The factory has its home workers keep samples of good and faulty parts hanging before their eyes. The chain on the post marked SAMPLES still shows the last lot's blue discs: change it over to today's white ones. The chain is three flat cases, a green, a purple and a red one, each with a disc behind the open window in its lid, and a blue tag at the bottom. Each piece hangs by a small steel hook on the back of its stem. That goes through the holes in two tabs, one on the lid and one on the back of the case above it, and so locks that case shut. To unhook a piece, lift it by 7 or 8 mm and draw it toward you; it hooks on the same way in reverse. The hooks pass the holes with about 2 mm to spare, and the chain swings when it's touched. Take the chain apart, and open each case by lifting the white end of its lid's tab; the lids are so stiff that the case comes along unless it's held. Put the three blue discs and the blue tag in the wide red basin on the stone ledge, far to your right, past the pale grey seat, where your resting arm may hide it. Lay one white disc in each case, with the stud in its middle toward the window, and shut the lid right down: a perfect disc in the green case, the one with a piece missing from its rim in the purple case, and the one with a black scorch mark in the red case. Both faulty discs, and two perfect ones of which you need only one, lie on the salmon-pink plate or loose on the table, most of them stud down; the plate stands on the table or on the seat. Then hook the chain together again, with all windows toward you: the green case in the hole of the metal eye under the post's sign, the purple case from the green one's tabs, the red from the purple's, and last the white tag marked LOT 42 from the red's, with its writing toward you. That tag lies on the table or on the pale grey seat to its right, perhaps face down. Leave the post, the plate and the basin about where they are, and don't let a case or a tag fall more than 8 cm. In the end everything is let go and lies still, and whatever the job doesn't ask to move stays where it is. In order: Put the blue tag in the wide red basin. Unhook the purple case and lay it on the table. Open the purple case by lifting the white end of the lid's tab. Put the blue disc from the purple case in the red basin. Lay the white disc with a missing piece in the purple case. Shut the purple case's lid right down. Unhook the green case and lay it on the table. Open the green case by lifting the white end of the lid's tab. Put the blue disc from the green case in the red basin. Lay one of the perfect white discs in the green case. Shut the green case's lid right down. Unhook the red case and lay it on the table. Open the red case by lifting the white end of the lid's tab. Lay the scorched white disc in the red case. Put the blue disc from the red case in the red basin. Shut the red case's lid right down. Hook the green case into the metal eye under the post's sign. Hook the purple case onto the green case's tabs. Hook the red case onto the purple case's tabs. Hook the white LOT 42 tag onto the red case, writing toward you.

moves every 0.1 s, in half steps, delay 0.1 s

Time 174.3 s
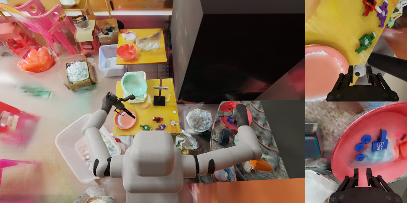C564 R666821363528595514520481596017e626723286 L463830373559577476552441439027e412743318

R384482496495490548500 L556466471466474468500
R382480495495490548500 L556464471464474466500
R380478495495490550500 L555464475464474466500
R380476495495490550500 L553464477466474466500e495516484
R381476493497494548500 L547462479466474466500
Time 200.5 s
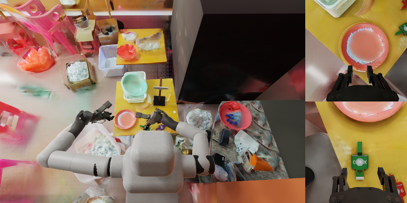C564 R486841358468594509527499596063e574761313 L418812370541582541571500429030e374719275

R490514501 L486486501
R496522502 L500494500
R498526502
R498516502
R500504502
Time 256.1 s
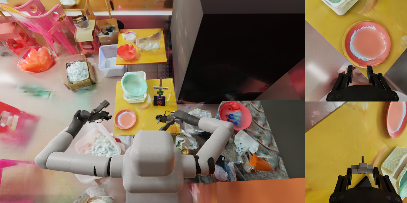C564 R511832370439575525433434535043e603735316 L416810370540582541572500430030e374717274

R470500508480528543490
R468500510480526545490
R468502510480526545490e484556473
R475502513480528543490e480558471
R479500517480528545490
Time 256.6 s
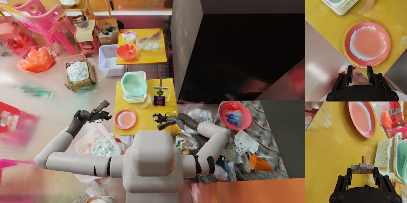C564 R501831373418547532480424561043e601747310 L416810370540582541572500430030e374717274

R485500521482534539490
R493504520480540533490
R495502516480542533490
R497502518480542531490
R501504518480540531490
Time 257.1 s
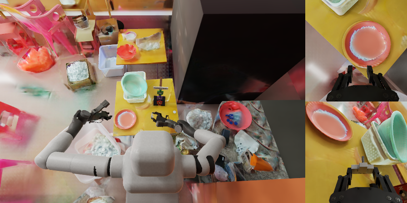C564 R499830378420528553525435572043e597757303 L416810370540582541572500430030e374717274

R501502520482540533490
R505504518480540533490
R505506516480542533490e472542458
R511510515479544525490e471540456
R515518513475546521490
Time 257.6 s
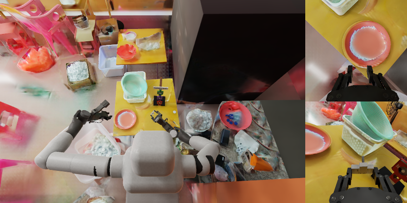C564 R501831383439519577567461563043e591766295 L416810370540582541572500430030e374717274

R519518509475548519490
R518522503475548517490
R520526499475546515490
R522526501475546515490
R522526501475546515490
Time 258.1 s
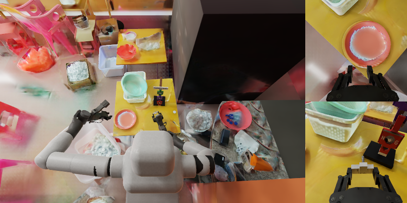C564 R508838386477533591595487529043e581774286 L416810370540582541572500430030e374717274

R522526501475548515490e442524471
R516520503479540513490e445520477
R514520503483534511490
R514514507488524507490
R506508508492514504490
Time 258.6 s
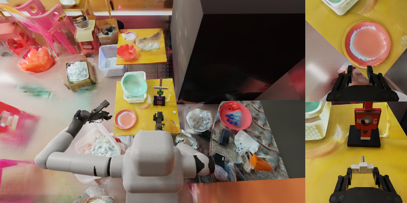C564 R513842386501547588600499499043e571778283 L416810370540582541572500430030e374717274

R507506522496506502490
R506506536
R507500552
R503498560
R501496552
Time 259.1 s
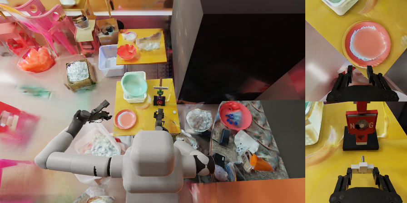C564 R515844394504550587600501494043e567778287 L416810370540582541572500430030e374717274

R502498538
R501500518
R500500508
hold
hold
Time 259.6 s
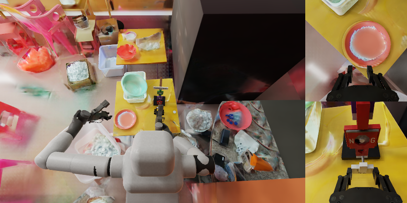C564 R515844400505550587600501494043e564776291 L416810370540582541572500430030e374717274

R496498502
R496498502
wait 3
R500498506
R501498512
R503498514
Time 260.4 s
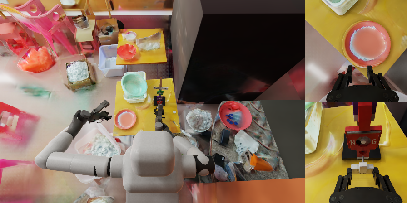C564 R515844401504550587600501495043e564776292 L416810370540582541572500430030e374717274

R503498510
R502498508
R500498508
R500498508
R500498508
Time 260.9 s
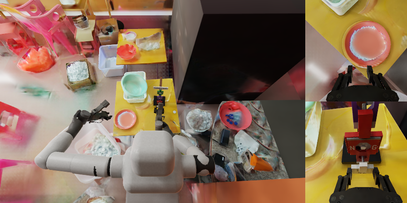C564 R515843403504550587600501494043e563776293 L416810370540582541572500430030e374717274

R500498508
R500498508
R501500510e501492516
R501500510e501492518
R502500508
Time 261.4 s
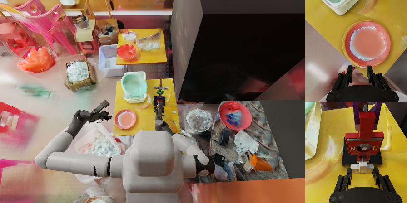C564 R515843406504550586600502494043e562775295 L416810370540582541572500430030e374717274

R504504504
R502504502
hold
hold
hold
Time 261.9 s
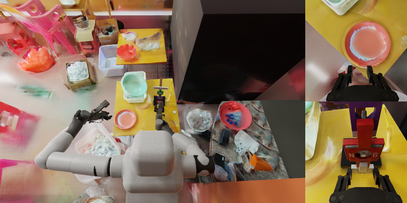C564 R515844407505550587600501494043e562774297 L416810370540582541572500430030e374717274

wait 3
R500504500
R500508500
R498508496
R498508494
R498504494
